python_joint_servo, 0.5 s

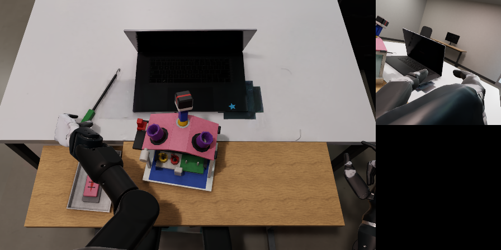R joints -5 -42 3 -11 11 3 -25, 444 -369 230, 78 63 7, 57 -75 33, 39, tips 10 89 163, 11 149 178, -5 101 117, -19 108 113, -38 117 110. L joints -63 -12 83 21 103 20 -11, 566 346 39, 67 -21 -71, 30 95 0, 35, tips 10 100 159, 11 158 162, 26 112 111, 34 109 111, 57 108 108. Camera 133 -19 880, 47 4 -88, 9 -100 0
right.servo_j([-0.080, -0.728, 0.046, -0.193, 0.199, 0.058, -0.436])
right.gripper.move(0.039)
right.move_thumb(0.010, 0.089, 0.163)
right.move_index(0.011, 0.149, 0.178)
right.move_middle(-0.005, 0.101, 0.117)
right.move_ring(-0.019, 0.108, 0.113)
right.move_little(-0.038, 0.117, 0.110)
left.servo_j([-1.093, -0.207, 1.453, 0.371, 1.792, 0.352, -0.199])
left.gripper.move(0.035)
left.move_thumb(0.010, 0.100, 0.159)
left.move_index(0.011, 0.158, 0.162)
left.move_middle(0.026, 0.112, 0.111)
left.move_ring(0.034, 0.109, 0.111)
left.move_little(0.057, 0.108, 0.108)

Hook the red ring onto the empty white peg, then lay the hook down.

right.gripper.move(0.046)
right.move_thumb(0.010, 0.090, 0.163)
right.move_index(0.011, 0.148, 0.178)
left.servo_j([-1.109, -0.151, 1.529, 0.592, 1.778, 0.328, -0.014])
left.gripper.move(0.038)
